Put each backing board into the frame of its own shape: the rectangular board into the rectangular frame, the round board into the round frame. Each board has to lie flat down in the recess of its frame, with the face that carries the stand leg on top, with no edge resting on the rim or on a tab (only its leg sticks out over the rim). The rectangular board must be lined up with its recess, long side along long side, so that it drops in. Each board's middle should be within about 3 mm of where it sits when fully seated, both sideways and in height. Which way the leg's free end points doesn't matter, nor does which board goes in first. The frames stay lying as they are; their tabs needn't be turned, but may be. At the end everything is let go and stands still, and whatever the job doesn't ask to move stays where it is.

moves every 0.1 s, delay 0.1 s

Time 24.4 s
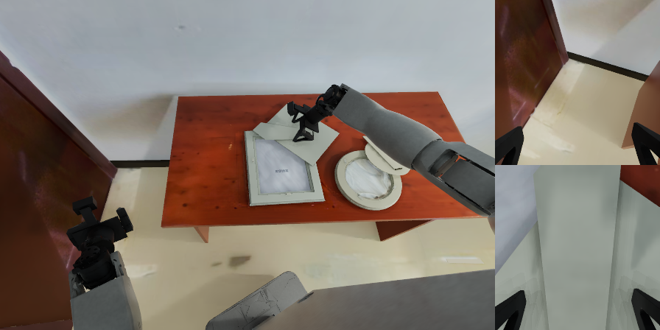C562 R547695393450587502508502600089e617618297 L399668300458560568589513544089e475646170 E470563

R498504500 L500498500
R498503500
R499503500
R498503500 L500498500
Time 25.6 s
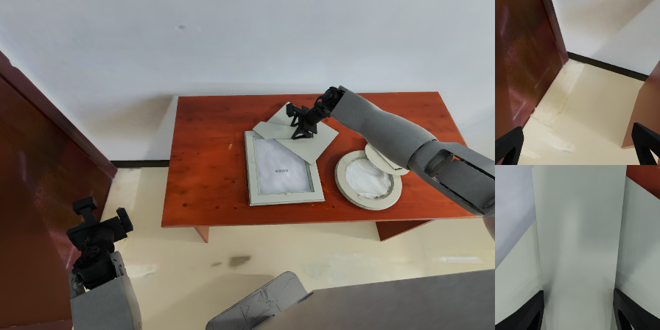C562 R546697394450586503508501600057e616619297 L399668300458560568589513544089e475646170 E470563

R500500500
hold
R500499500
R500498499
hold
R503495500500500503490
R506493500500501506490
R507488500501501511490
R508485500501501513490
R508484499501501515490
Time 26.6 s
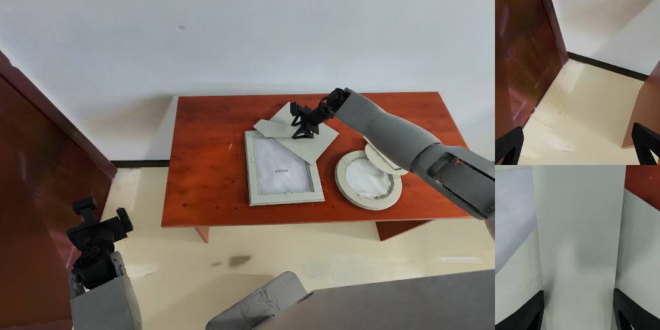C562 R547695393439579504509501600057e618620294 L399668300458560568589513544089e475646170 E470563

R507483501501501517490
R506483502501501518490
R506485502501501517490
R503484500501500518490 L500498500
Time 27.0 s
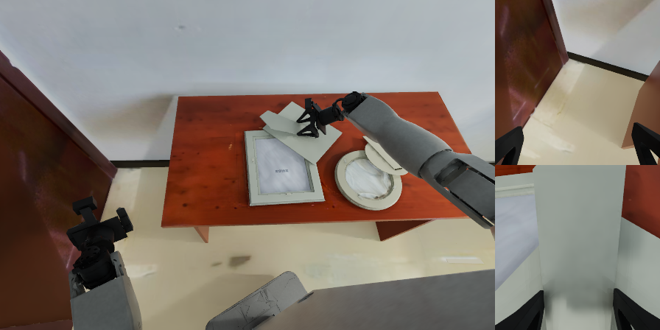C562 R550690394422562507510501599057e619621291 L399668300458560568589513544089e475646170 E470563

R503483500501500519490
R504481502501501519490
R506480502502501518490
R503477496503501516490
